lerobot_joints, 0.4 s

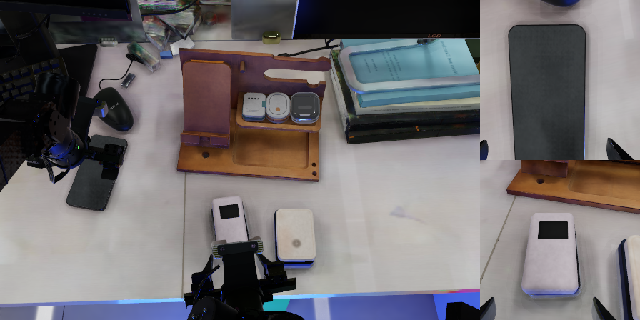R joints 73 94 44 -1 53 45, 242 -16 67, 86 11 -50, 12 -99 -1, 71. L joints -7 110 86 -49 1 5, 424 247 69, 26 -5 -97, -21 -98 0, 87. Camera -14 -13 854, 49 -2 -87, -3 -100 1
{"right_j1.pos": 72.7, "right_j2.pos": 93.6, "right_j3.pos": 44.2, "right_j4.pos": -1.2, "right_j5.pos": 52.6, "right_j6.pos": 44.8, "right_grip.pos": 81, "left_j1.pos": -6.7, "left_j2.pos": 109.7, "left_j3.pos": 86.3, "left_j4.pos": -49.5, "left_j5.pos": 1.2, "left_j6.pos": 4.6, "left_grip.pos": 99}

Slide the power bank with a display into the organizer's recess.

{"right_j1.pos": 71.6, "right_j2.pos": 94.8, "right_j3.pos": 43.8, "right_j4.pos": 1.3, "right_j5.pos": 51.9, "right_j6.pos": 42.8, "right_grip.pos": 80, "left_j1.pos": -6.7, "left_j2.pos": 109.7, "left_j3.pos": 86.3, "left_j4.pos": -49.5, "left_j5.pos": 1.2, "left_j6.pos": 4.6, "left_grip.pos": 100}
